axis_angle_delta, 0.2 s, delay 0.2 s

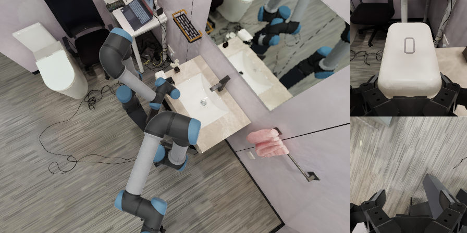R -187 -580 805, 0 -1 -100, -40 92 -1, 85. L 334 255 598, 5 76 -64, 100 -6 1, 80. Camera 62 -388 1848, 15 25 -96, 86 -51 0

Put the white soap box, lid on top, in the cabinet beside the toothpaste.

right position: 0.0 0.0 0.0; rotation: 0.82 -0.33 -0.48 0.1; gripper: 8.5
left position: -0.7 -0.1 0.4; rotation: -0.35 0.61 -0.71 0.2; gripper: 7.0
